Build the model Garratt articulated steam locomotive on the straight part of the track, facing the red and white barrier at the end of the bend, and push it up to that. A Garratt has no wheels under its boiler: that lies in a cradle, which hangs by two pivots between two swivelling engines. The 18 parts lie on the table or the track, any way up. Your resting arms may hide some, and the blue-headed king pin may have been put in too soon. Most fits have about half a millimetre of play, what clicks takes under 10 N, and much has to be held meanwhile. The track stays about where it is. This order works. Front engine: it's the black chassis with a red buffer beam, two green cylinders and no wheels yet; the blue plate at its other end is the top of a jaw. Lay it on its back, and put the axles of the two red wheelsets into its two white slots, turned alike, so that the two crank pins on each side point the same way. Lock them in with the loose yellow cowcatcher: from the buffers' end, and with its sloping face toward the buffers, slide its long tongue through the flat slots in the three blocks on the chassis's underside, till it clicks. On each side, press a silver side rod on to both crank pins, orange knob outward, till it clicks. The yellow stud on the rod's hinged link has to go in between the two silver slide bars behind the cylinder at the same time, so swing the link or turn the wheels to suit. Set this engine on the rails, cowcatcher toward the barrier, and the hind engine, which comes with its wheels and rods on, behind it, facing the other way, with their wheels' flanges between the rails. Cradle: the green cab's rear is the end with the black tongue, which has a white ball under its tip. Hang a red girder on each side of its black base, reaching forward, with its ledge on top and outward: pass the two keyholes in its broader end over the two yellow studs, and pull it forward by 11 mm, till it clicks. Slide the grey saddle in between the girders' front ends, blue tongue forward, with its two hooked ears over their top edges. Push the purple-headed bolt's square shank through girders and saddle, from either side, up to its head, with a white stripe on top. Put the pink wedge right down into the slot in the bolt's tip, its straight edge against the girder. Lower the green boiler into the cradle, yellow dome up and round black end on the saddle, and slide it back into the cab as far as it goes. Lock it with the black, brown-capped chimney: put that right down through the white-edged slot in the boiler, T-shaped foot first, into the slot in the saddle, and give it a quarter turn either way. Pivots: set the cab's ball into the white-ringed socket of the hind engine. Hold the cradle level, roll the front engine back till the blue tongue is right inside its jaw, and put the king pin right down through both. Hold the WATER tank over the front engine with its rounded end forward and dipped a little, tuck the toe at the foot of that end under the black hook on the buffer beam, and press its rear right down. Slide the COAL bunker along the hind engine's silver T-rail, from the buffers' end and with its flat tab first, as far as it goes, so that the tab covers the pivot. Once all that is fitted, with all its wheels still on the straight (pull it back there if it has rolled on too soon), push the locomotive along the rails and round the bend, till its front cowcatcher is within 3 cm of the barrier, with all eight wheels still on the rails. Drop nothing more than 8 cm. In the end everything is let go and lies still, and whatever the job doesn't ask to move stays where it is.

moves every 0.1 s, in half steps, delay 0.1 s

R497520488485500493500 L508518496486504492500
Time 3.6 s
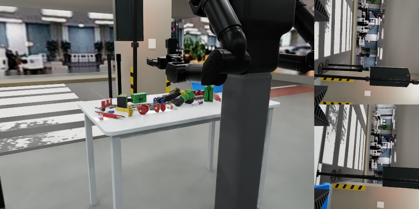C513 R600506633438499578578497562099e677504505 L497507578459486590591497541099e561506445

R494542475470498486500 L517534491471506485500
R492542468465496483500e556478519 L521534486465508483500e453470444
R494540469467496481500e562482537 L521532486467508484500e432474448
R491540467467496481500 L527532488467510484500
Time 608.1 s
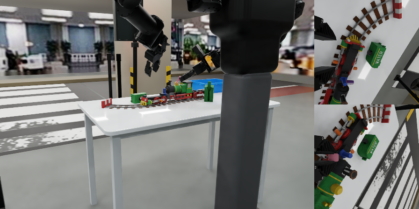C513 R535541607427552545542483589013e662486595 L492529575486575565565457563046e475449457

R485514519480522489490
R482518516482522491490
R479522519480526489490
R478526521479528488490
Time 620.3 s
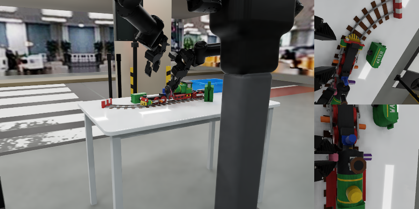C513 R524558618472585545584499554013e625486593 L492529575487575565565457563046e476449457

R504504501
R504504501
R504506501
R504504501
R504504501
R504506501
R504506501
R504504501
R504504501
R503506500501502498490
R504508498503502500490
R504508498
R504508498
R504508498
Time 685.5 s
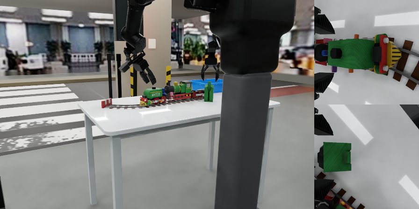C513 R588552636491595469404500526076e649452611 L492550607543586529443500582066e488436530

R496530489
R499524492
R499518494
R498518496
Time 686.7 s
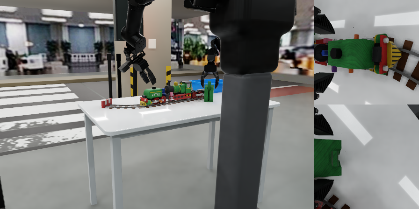C513 R587562633491595469403500526076e646457610 L492550607543586529443500582066e488436530

hold
hold
R500502500502498501460
R500500500502500501460
R498498499499500502460
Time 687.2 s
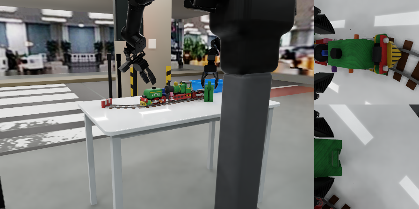C513 R587563633491595469403499526064e646457610 L492550607543586529443500582066e488436530

R500498503500500500460
R500500503500500500460
R498500499500500500460
hold
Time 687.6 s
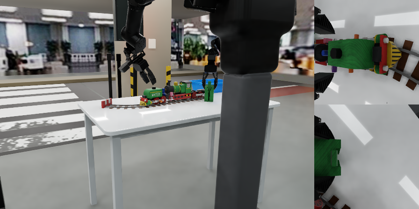C513 R588563633491595469403500526058e646457610 L492550607543586529443500582066e488436530

hold
hold
hold
R497472500
R496446499
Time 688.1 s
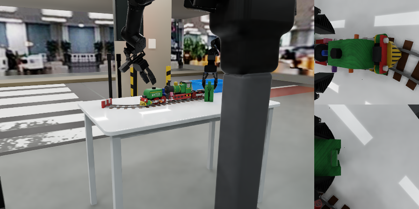C513 R588562632491595469403500526058e647456610 L492550607543586529443500582066e488436530

R477438487502514501490
R463448473502526501490
R453460457499530502490
R448466453499534502490
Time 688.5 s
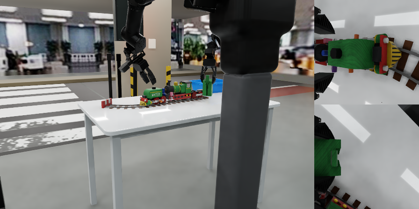C513 R582552630487595471408499539058e653448611 L492550607543586529443500582066e488436530

R465478467500522500490
R462482467502522501490
R452484464502532501490
R445494451498534503490
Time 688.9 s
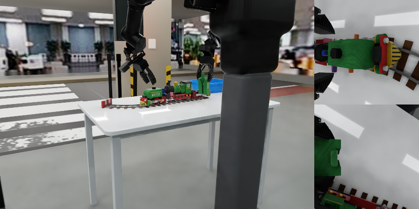C513 R574548623481595475419499559058e654443611 L492550607543586529443500582066e488436530

R443510452498534503490
R451524456497532500490
R460526460496524502490
R468522469498520503490
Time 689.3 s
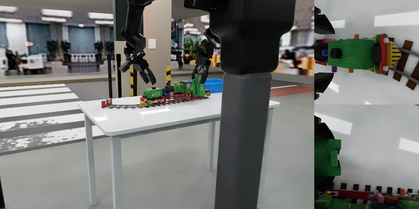C513 R563550615473594480436498577058e650444611 L492550607543586529443500582066e488436530

R484514482499512502490
R484510482498508499490
R483510486498512499490
R481510485499510502490
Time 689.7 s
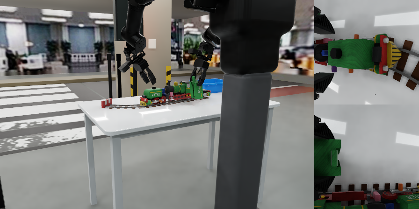C513 R559553611471594482444499583058e648447611 L492550607543586529443500582066e488436530

R488510490499508502490
R489510488499508502490
R490508490500508500490
R490508490498506499490
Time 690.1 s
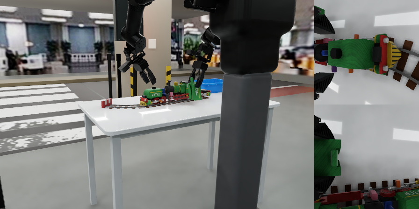C513 R556555609468594484451498587058e646450611 L492550607543586529443500582066e488436530

R487506487497506500490
R492506494
R498504499
hold
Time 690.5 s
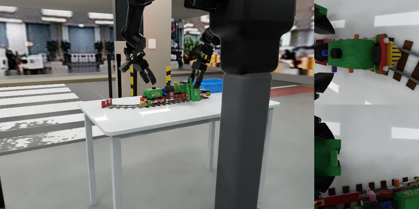C513 R554555607468593483453499588058e645451611 L492550607543586529443500582066e488436530

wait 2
R498512499
R498522499
R501526498
R503522500
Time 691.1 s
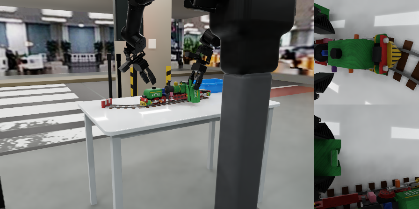C513 R554558607468593483453499588058e644452611 L492550607543586529443500582066e488436530

R502516501
R500514500503500500490
R502516501
R504512498
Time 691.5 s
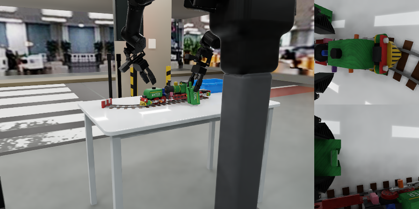C513 R554561608468593485453498588058e643454610 L492550607543586529443500582066e488436530

R503510500
R500510500
R500508500
R501506498
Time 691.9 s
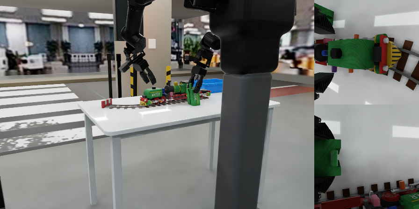C513 R554563607468593484453499588058e643455610 L492550607543586529443500582066e488436530

R503506500
R503506500
R503506500
R504506501
R504506501
R503506500
R504504501
R504504501
R504504501
R504504501
R504504501
R504504501500500500514
R504504501500500500514
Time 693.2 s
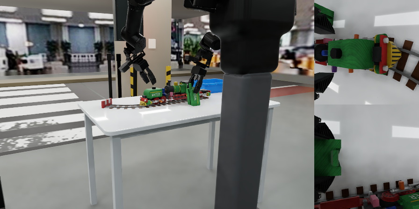C513 R554563607467593484453498588058e643455610 L492550607543586529443500582066e488436530

R504504501500500500512
R502502501500500500506
hold
hold
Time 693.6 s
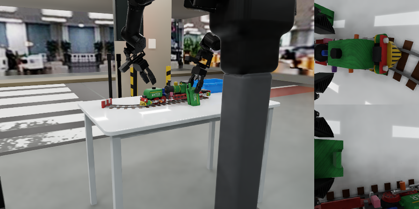C513 R554563607468593484453498588070e643455610 L492550607543586529443500582066e488436530

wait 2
R511468506
R522436510
R519424515
R515430510
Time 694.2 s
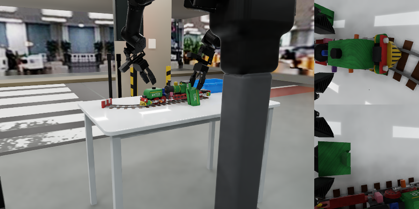C513 R558554609468593484453499588070e647450611 L492550607543586529443500582066e488436530

R507460503
R500484500
R499498494
hold
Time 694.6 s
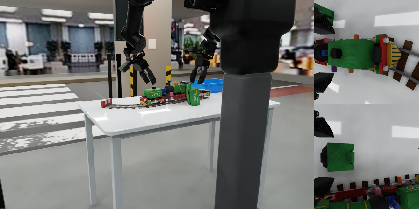C513 R559550610467593485453498588070e651447611 L492550607543586529443500582067e488436530

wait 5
R506484505493500512506
R514470508484500526506
R525474517482502532505
R524486509482500532500
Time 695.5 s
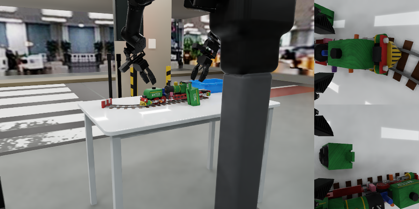C513 R560545611456587478453498588074e660448610 L492550607543586529443500582067e488436530

R525496510480500535500
R529502515477502538500
R531516519479502532500
R525522517482502529500
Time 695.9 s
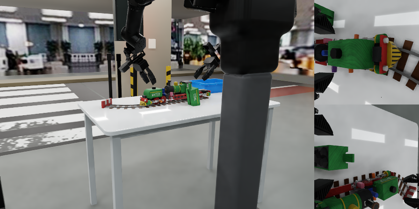C513 R564543612435568466452499588076e673455606 L492550607543586529443500582067e488436530

R522530515486502524500
R521540512488502521500
R515546510488500521500
R518552509488502518500
